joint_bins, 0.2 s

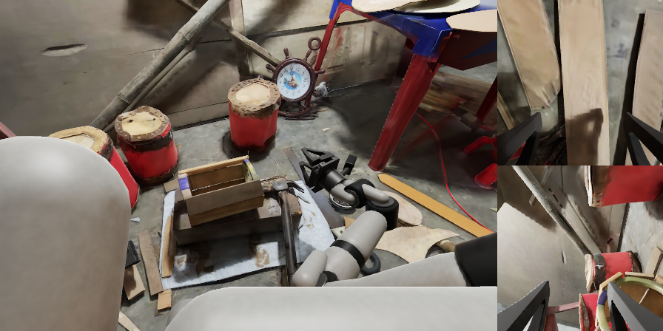R joints 15 -39 35 -112 38 77 -22, 575 -101 299, 85 52 -3, -4 1 -100, 50. L joints -20 56 -61 -65 103 6 19, 365 443 61, 28 21 -94, 56 -83 -1, 71. Torso joints 56. Base. Camera 64 61 791, 70 0 -72, 0 -100 0

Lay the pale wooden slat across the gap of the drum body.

128 128 128 128 128 128 128 144 133 117 136 143 127 129 128 203 128 128 128 128
